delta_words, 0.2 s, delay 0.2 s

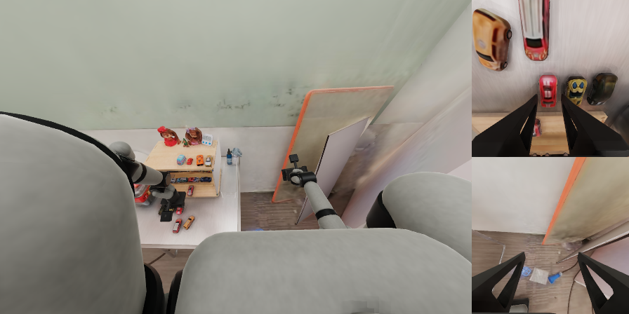R 342 629 520, 14 68 72, 98 -22 2, 89. L -300 666 322, 0 100 2, -100 0 -1, 39. Base. Camera 693, 0 69 72, 100 0 0

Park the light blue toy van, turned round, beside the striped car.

R right 0 L right 5 up 57 near 10 ccw 8 tipright 1 open 6 B500500500
